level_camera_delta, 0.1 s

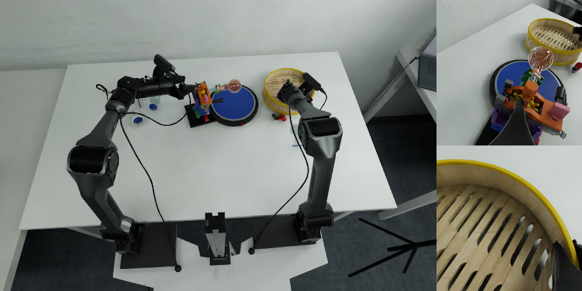R 360 856 649, 58 72 37, 56 -3 -83, 10. L -120 683 603, 72 47 51, 63 -12 -77, 55. Camera 924, -1 89 46, 100 1 0

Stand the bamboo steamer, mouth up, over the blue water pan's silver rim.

R501484501503502501490 L500500500500500500501
